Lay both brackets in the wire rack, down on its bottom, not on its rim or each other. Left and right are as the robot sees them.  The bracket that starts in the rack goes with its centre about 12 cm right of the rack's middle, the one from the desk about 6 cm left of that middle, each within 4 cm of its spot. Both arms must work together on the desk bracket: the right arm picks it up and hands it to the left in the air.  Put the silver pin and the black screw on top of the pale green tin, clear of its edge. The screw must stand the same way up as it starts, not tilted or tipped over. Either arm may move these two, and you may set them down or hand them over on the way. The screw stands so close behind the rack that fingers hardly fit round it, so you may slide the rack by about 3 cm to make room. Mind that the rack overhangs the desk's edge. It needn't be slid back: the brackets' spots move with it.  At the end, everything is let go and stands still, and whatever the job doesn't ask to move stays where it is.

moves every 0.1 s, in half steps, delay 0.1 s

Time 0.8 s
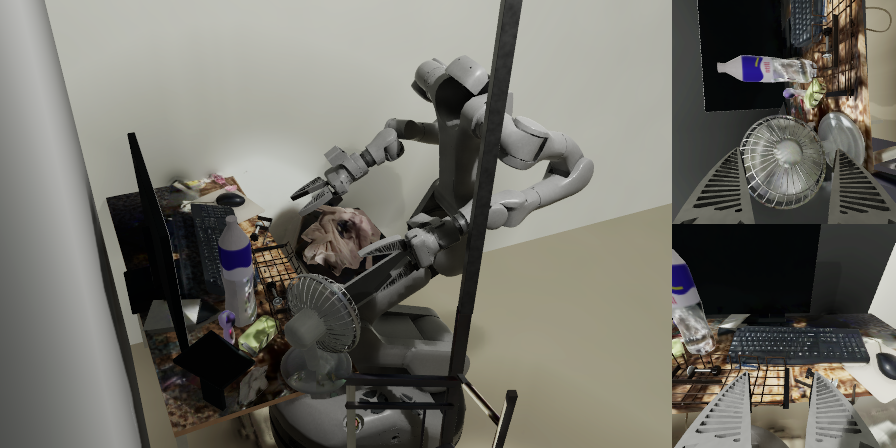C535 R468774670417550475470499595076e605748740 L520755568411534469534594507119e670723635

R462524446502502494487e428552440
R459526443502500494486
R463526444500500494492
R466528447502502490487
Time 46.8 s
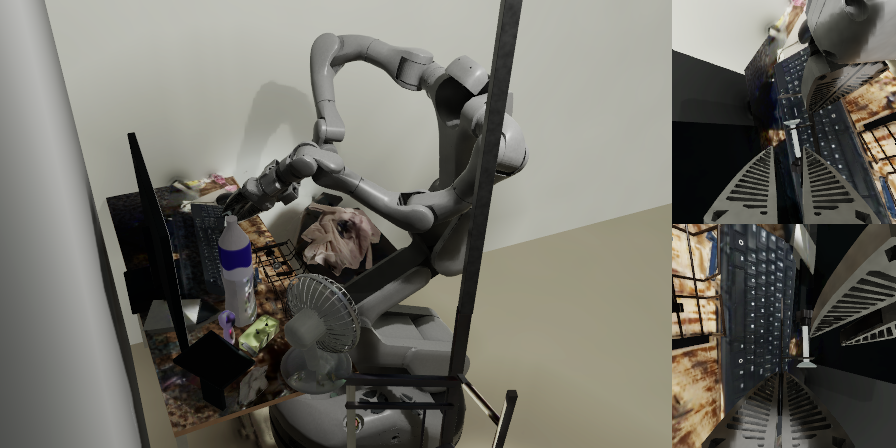C535 R421781670417553481451416479002e499686750 L422768653431569523571570503034e554743608

L502506494505490491492
L508506503506490489492
L508504503506486489495e477480487
L506504502506486489500e473476480
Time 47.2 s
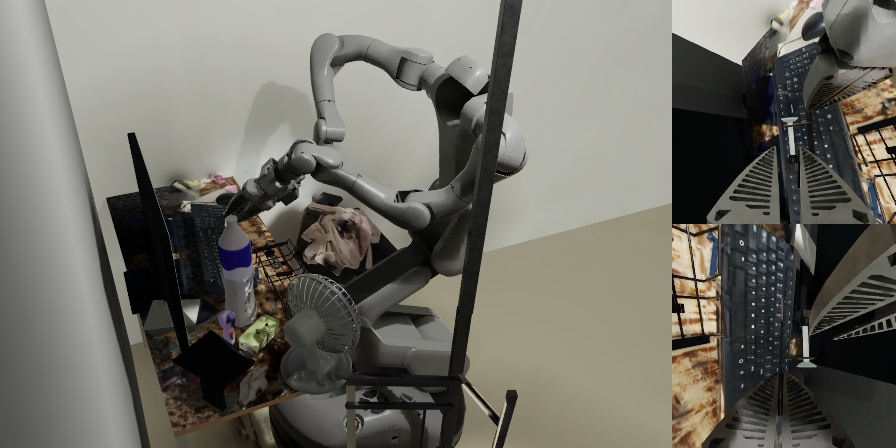C535 R421781670417553481451416478002e499686749 L423769654434573521575565511026e551741607

L502504488503488492500
L500502494501496496500
Le495496492
hold
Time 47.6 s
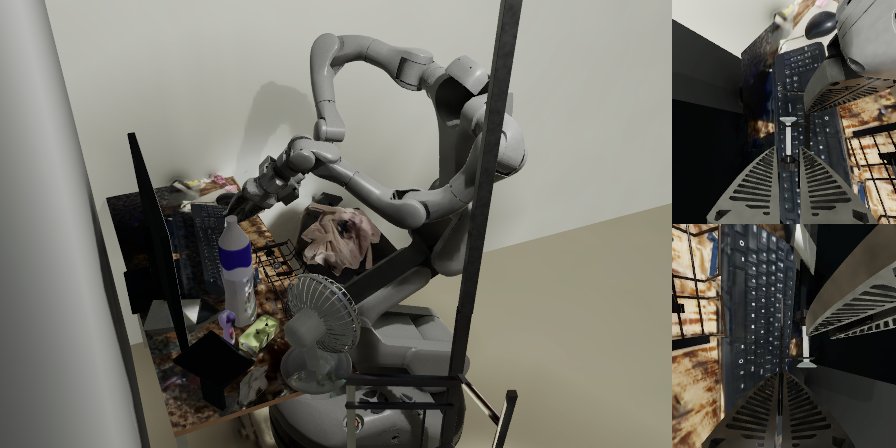C535 R421781670417553481451416478002e499686749 L423770653436575519577561517026e548738605

hold
hold
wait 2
L491512507
L483522511
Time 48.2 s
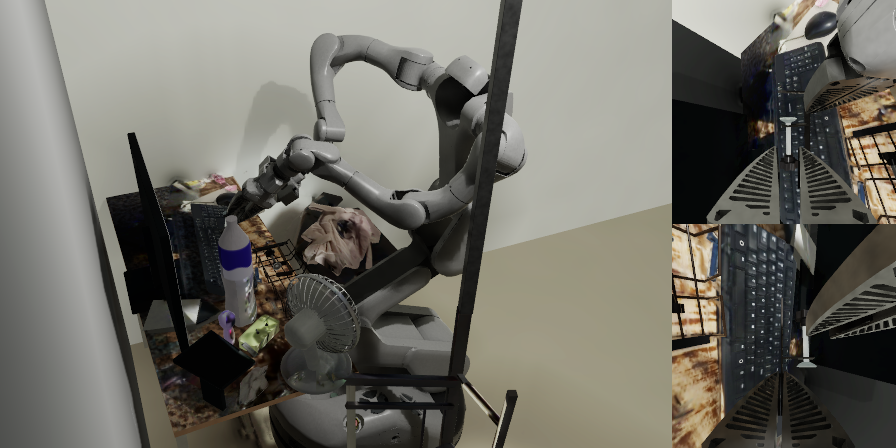C535 R421781670417553481451416478002e499686749 L423770653437575519577561516026e547738605

L483522513
L484516509e484482479
L485514507e481478472
L481510487
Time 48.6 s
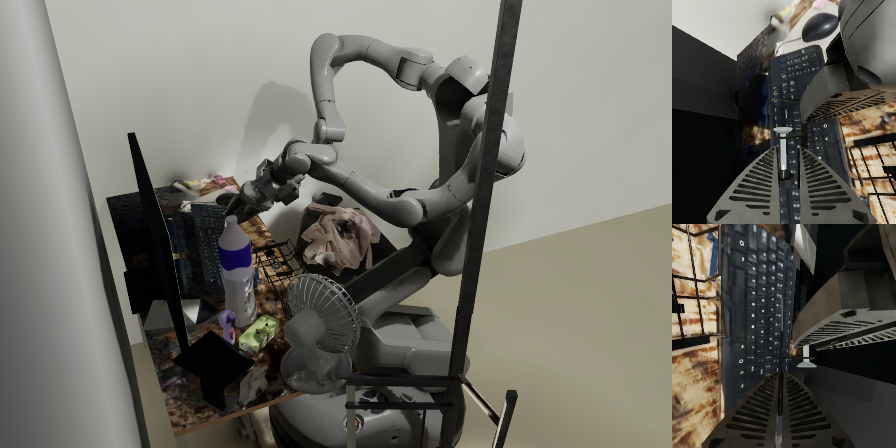C535 R421781670417553481451416478002e499686749 L421775657437575520578560516026e546735604

L486506491
L491506501
L492506504e487482478
L492504504e484478473
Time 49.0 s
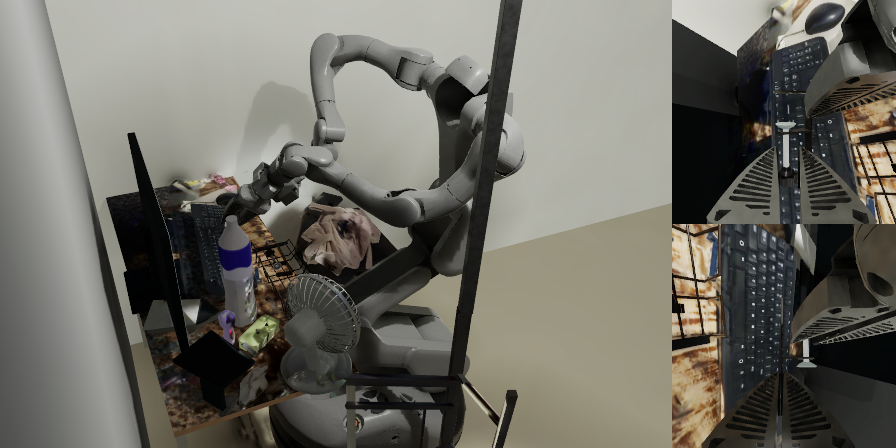C535 R421781670417553481451416478002e499686749 L419777657437575520578561516026e544733602

L485500482
L488502491
L494504500
L497500501502500501474e492490486
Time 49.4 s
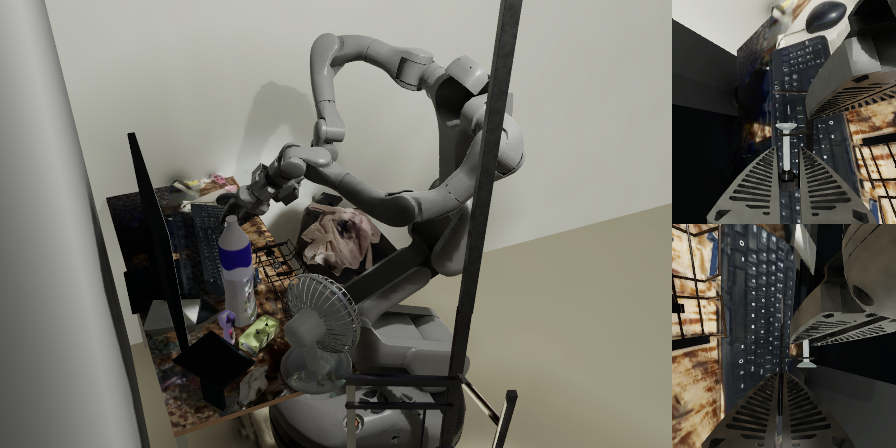C535 R421781670417553481451416478002e499686749 L417778656437575519578561517026e541730599

L497498501502500501474e492490486
L496496492499498502491
L498498495497498501493
L498498495497500501493
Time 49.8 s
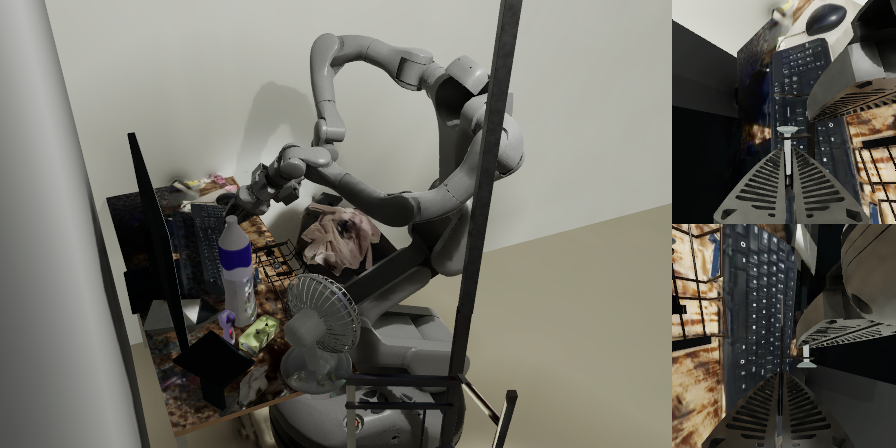C535 R421781669418553481451416478002e499686749 L417778657437575520577561517007e541729598

L499502497500500500493
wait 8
R499500502500500500520
R499500502500500500520
R499500502500500500516
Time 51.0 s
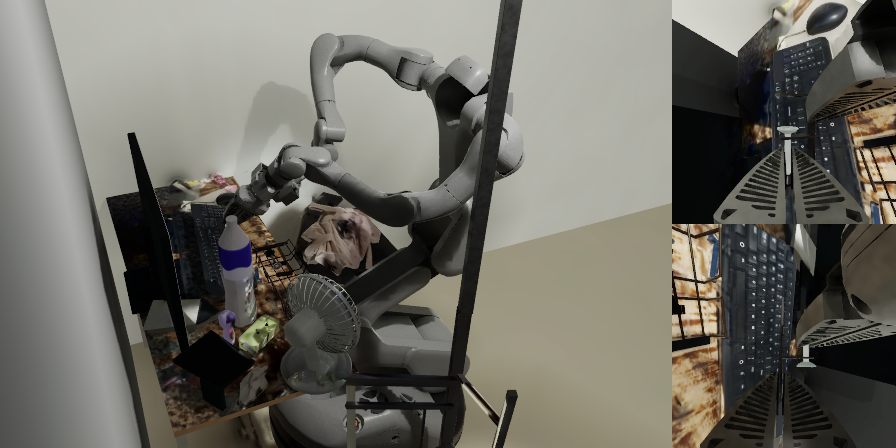C535 R421781669417553480451416478012e499686749 L417778656437575519577561517007e541729598

hold
hold
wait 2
R518488502
R536476507
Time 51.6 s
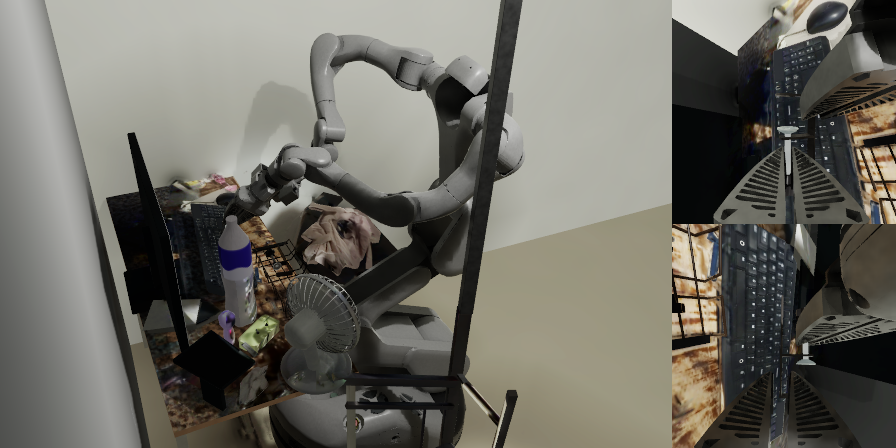C535 R422781669417553480451415478021e499686750 L417778656437575519577561517007e541729598

R546470513 L517496489500498494493
R548468515 L533494480498496489493e488480474
R542472513 L546494474496492477493e472454477
R534478512 L550494467497488467493
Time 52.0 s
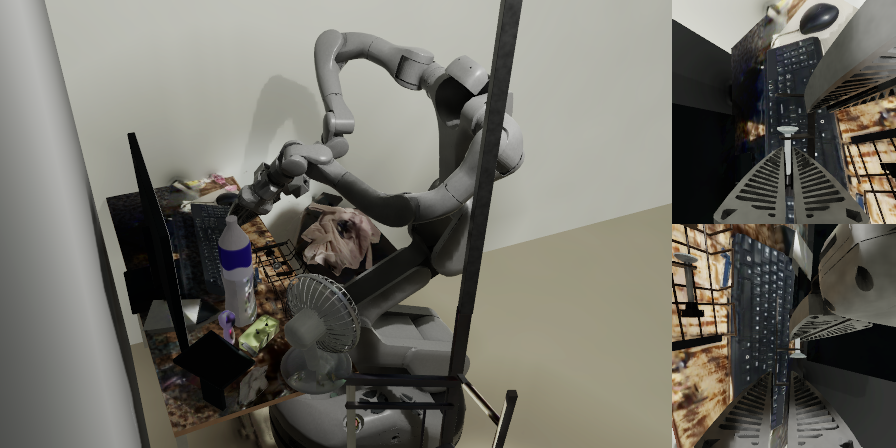C535 R430775671417553480451415478021e502685754 L422778655442579518581556518007e539726596

R519488507 L551492470499488463493
R507496505 L554494475497490463493
L540484442492484465493e450350484
L534474442492484469493
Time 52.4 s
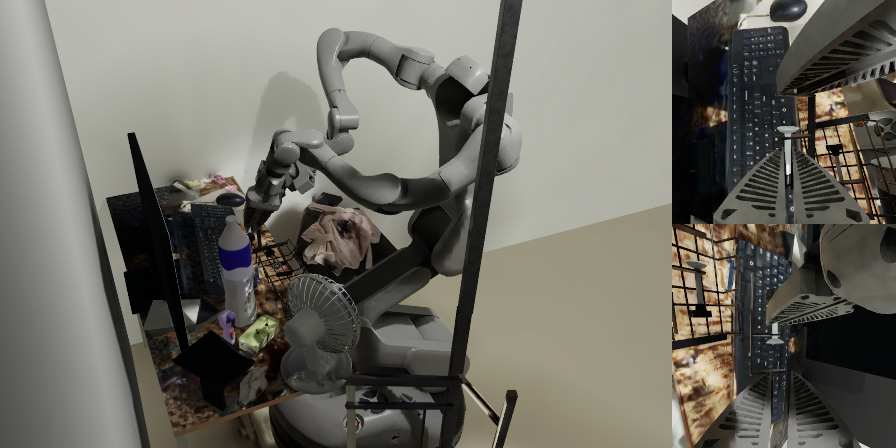C535 R433773672417553480451415479021e503685755 L436781652466593514593531522007e530707593

L536482447494486470493
L546492449495488468493
L526490463497492480493
L519492460498494487493
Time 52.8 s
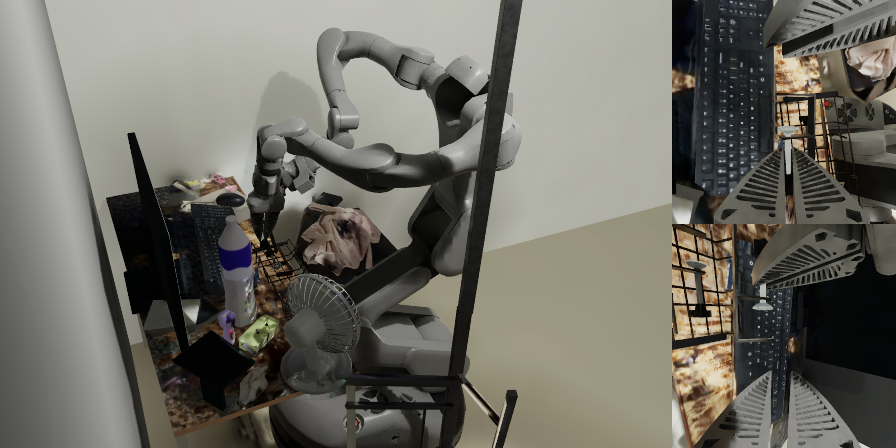C535 R433773672417553480451415478021e503684755 L445781643487599509595510529007e525687595

L537512456498494482493
L542516443497492480493
L537514441498494482493
L531516439499496485493
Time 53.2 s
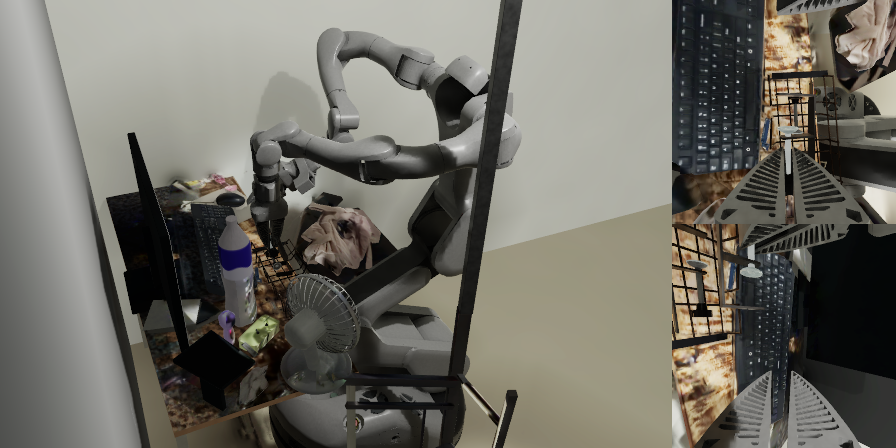C535 R433773672417553481451416478021e503684755 L452784634499600507594498533007e525681595

L533520438499496485493
L521510459499496491493
L521510461499496491493
L532520452500496487493
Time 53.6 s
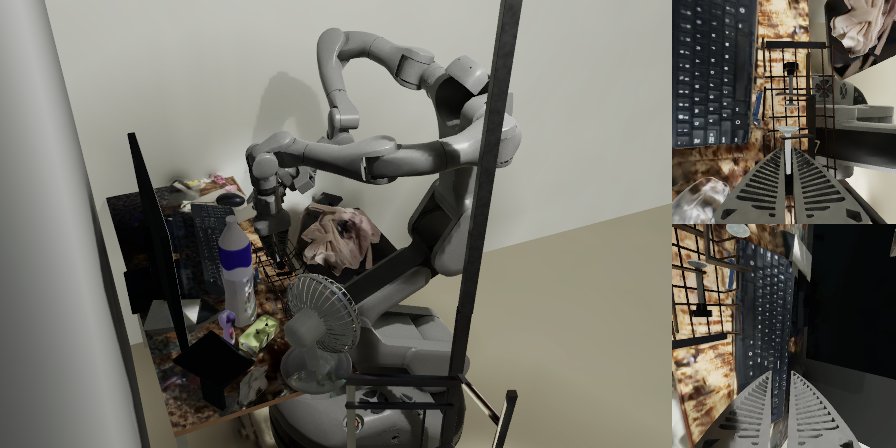C535 R433773672417553481451416478021e503684755 L458788624508599506593490536007e525678593

L535522440499496485493
L523512461499498491493
L514514469500498494493
L521528467501498492493
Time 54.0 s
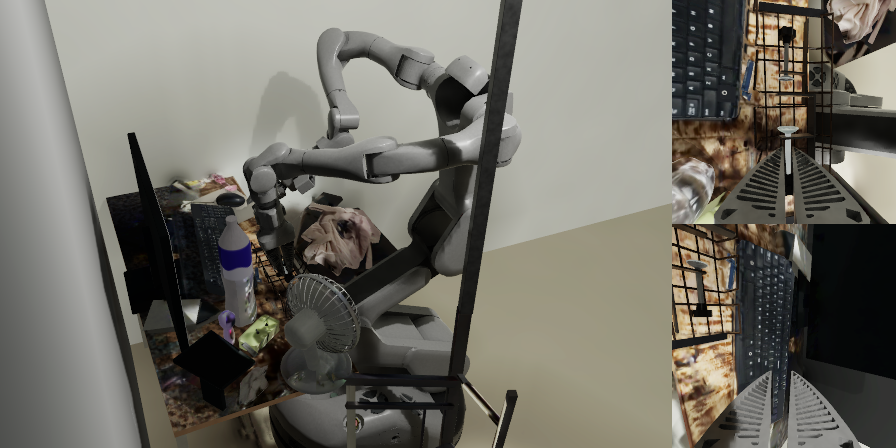C535 R433773672417553481451416478021e503684755 L464792615516599506591483538007e525678593

L523534466499498491493
L520524482500500494493
L510524495
L506526500e497512526
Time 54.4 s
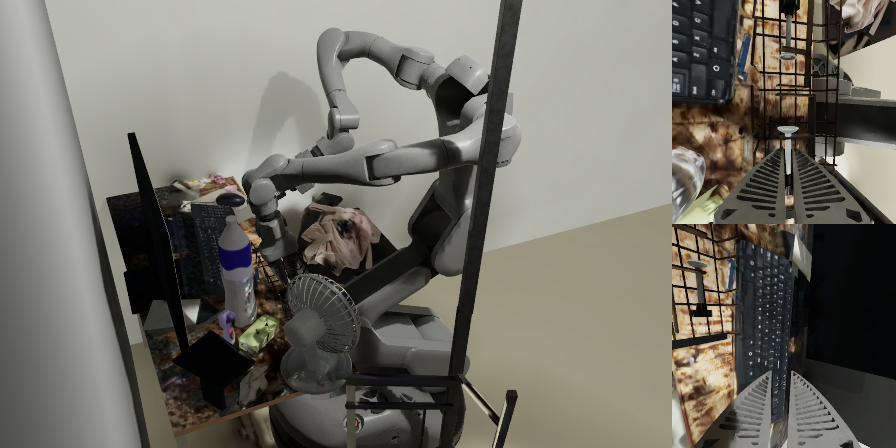C535 R433773672417553481451416478021e503684755 L466798609520598506590480540007e525680594

L506528500e497512533
L493514502
Re496492494 L495510502500500500493e499516519
Re494492493 L499512502e499518519
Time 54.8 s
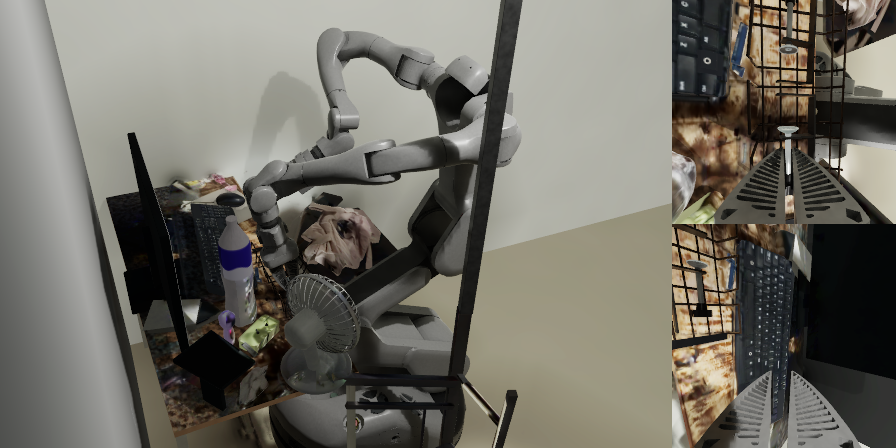C535 R433773673417553481451416478021e503684755 L467802609520598506589479540007e525681597

R498496495 L504514501
L505510504
L507510505
L505510504
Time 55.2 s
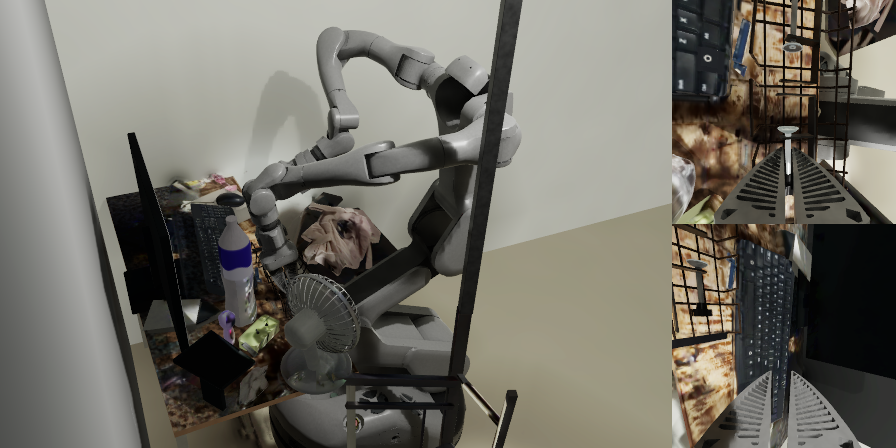C535 R433773673417553481451416478021e503683755 L467804608520598506589479540007e525683599

L503510503
L504508501e499506519
L504506501e500504517
L491496501
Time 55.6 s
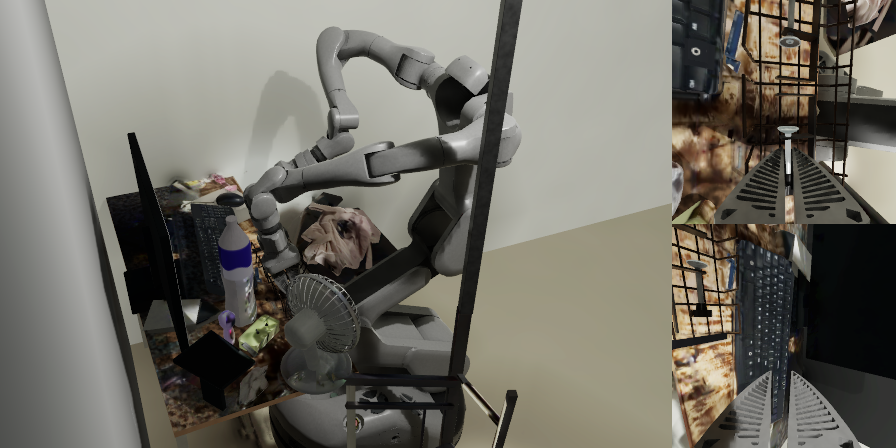C535 R433773673417553480451416478021e503683755 L468806609521597506589478540007e525685601

L497498503
L501500503
hold
hold
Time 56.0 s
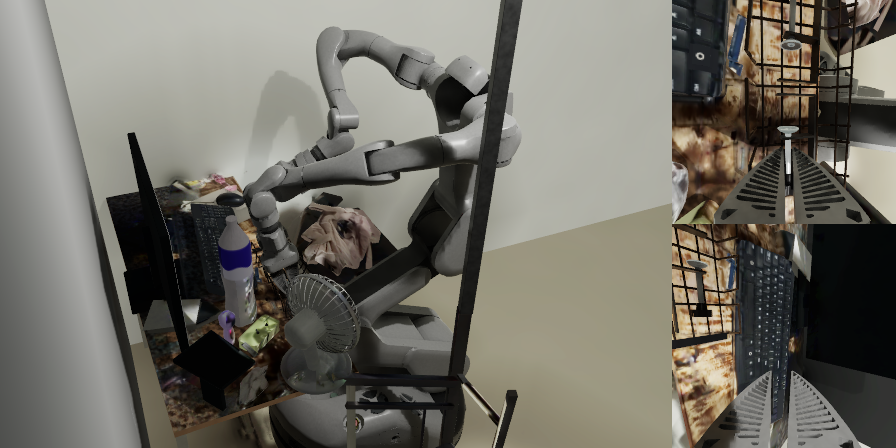C535 R433773673417553481451416478021e503683755 L467806609521598506589479540007e525684602

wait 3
L500502500
L500504500
L502504501500500500514
L502502501500500500514
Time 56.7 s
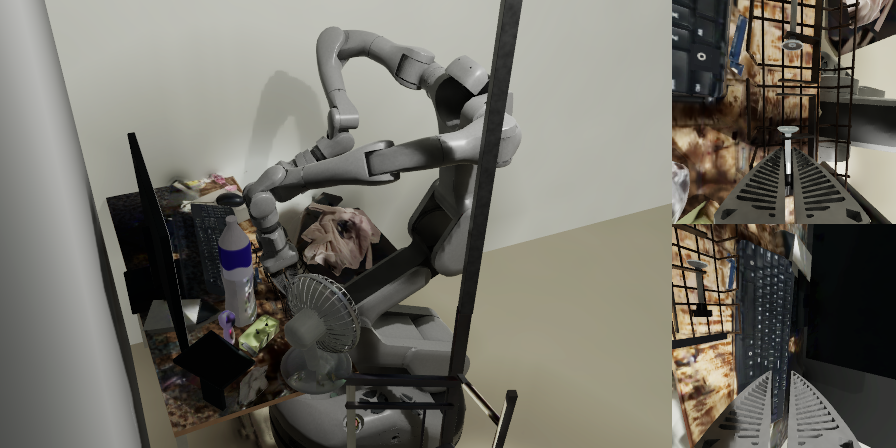C535 R433773673417553481451416478021e503683755 L467806609521598506589478540008e525685602

L500500500500500500513e500504506
L497500497e501504509
L494498498
hold
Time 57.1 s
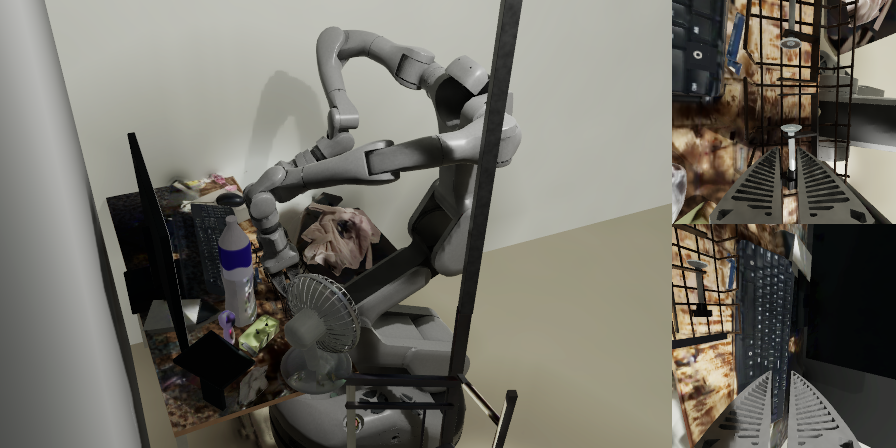C535 R433773673417553481451416478021e503683755 L468806609521598506589478540020e525685603

hold
L494476498
L489454496
L484436503497500501500
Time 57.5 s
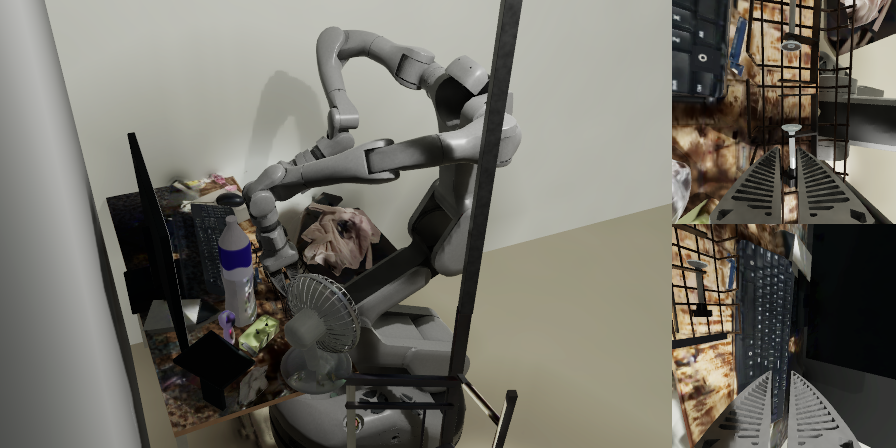C535 R433773673417553481451416478021e503683755 L467804609521598506589478539020e525683602

L483432506497500503500
L484430515495498507500
L484428522493498508500
L488454510494498504500
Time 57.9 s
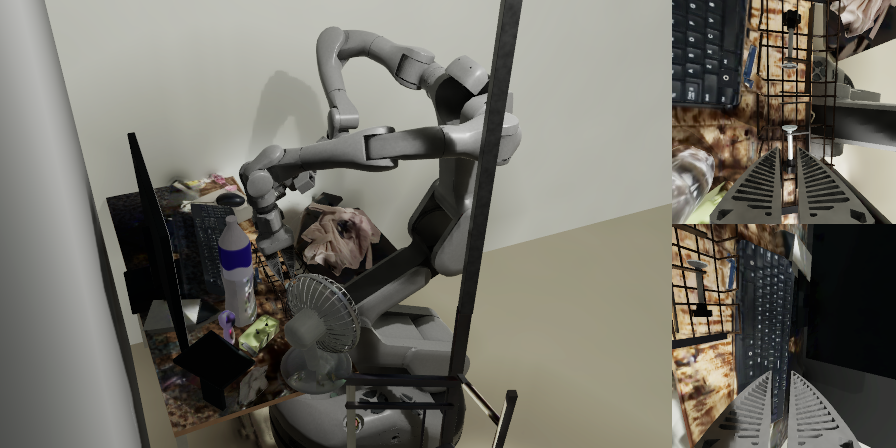C535 R433773673417553481451416478021e503683755 L464791611518598504590482541020e525675602

L494482504
hold
hold
hold
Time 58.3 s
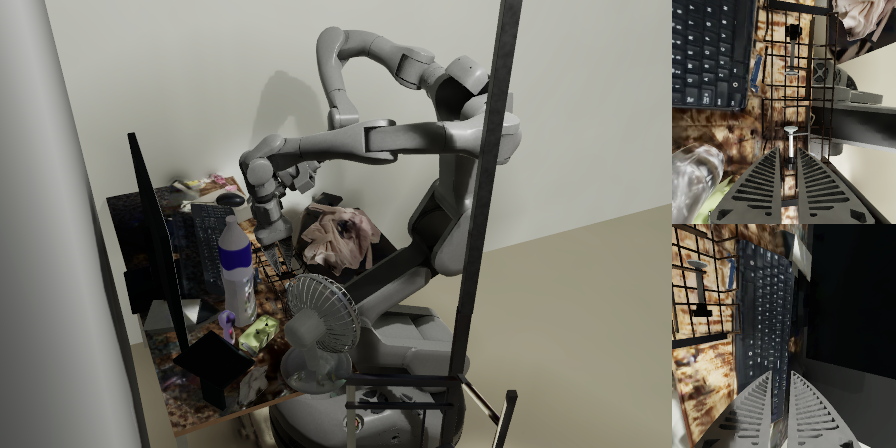C535 R433773673417553481451416478021e503683755 L462787612516599502590484541020e526671603

hold
hold
hold
hold
hold
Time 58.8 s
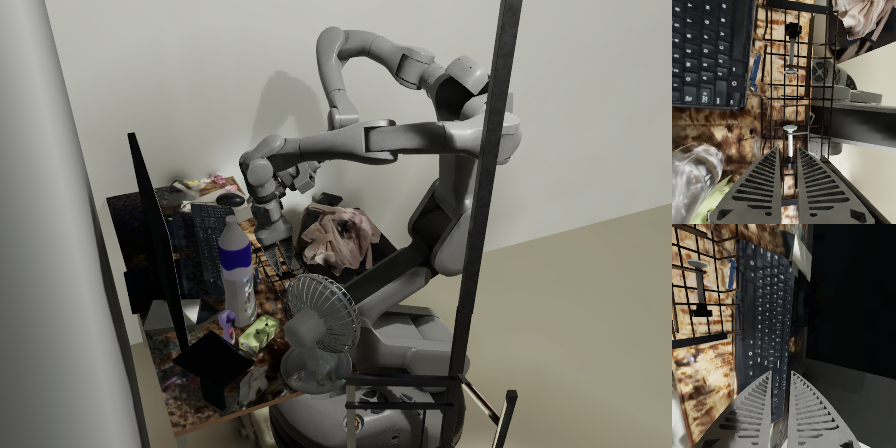C535 R433773673417553481451416478021e503683755 L463787612517599502590484541020e526671603

hold
hold
hold
hold
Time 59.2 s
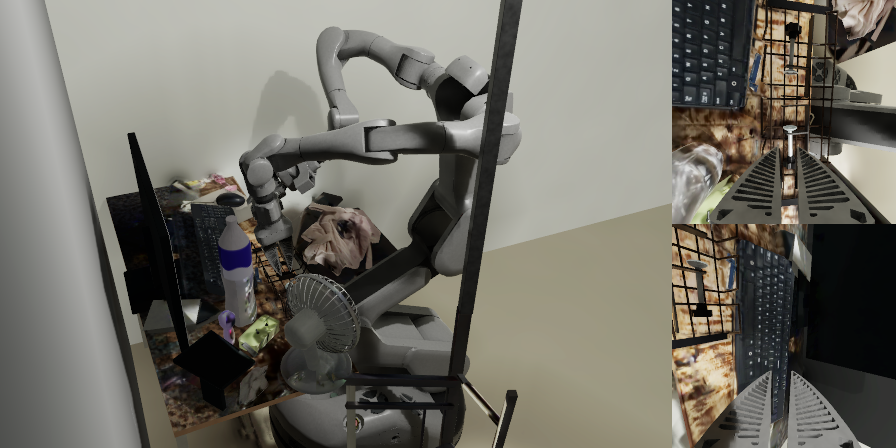C535 R433773673417553481451416478021e503683755 L463787612517599502590484541020e526671603

hold
hold
hold
hold
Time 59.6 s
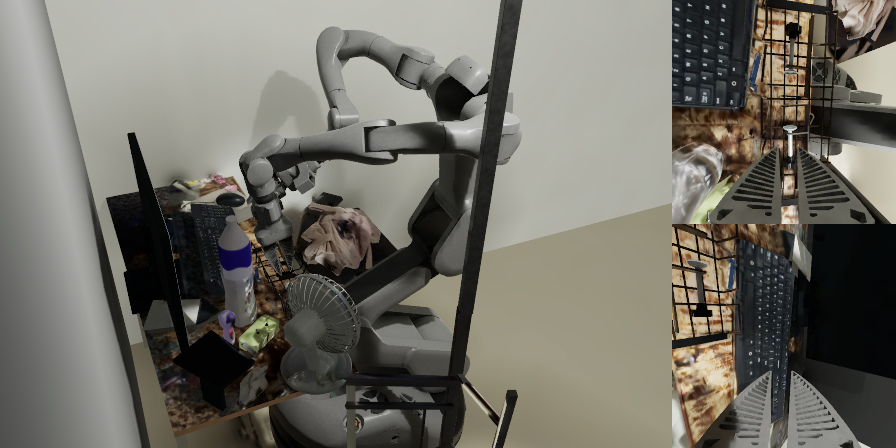C535 R433773673417553481451416478021e503683755 L463787612517599502590484541020e526671603

done
